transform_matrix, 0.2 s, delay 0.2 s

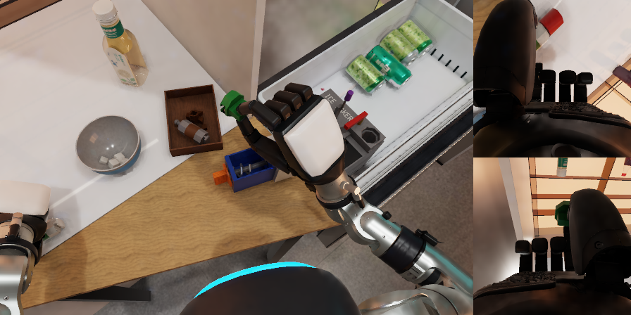R 320 -52 213, 48 87 -4, 5 2 100, 11, tips -62 87 181, -68 116 186, -56 85 122, -74 95 117, -93 101 109. L 288 344 31, 9 27 -96, -98 20 -4, 61, tips -25 -55 200, -27 -136 206, -29 -83 134, -49 -88 131, -70 -93 128. Camera 72 19 630, 40 -10 -91, -25 -97 0
right matrix: -0.873 0.052 0.484 0.320 0.486 0.019 0.874 -0.052 0.036 0.998 -0.042 0.213; gripper: 0.011; thumb: -0.062 0.087 0.181; index: -0.068 0.116 0.186; middle: -0.056 0.085 0.122; ring: -0.074 0.095 0.117; little: -0.093 0.101 0.109
left matrix: -0.178 -0.980 0.093 0.288 -0.942 0.197 0.272 0.344 -0.285 -0.039 -0.958 0.031; gripper: 0.061; thumb: -0.025 -0.055 0.200; index: -0.027 -0.136 0.206; middle: -0.029 -0.083 0.134; ring: -0.049 -0.088 0.131; little: -0.070 -0.093 0.128

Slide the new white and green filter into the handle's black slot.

right matrix: -0.874 0.050 0.483 0.320 0.485 0.019 0.875 -0.052 0.035 0.999 -0.041 0.213; gripper: 0.000; index: -0.067 0.115 0.186
left matrix: 0.230 -0.972 -0.046 0.283 -0.957 -0.234 0.171 0.337 -0.177 0.004 -0.984 0.020; gripper: 0.043; thumb: -0.025 -0.060 0.199; index: -0.026 -0.131 0.205
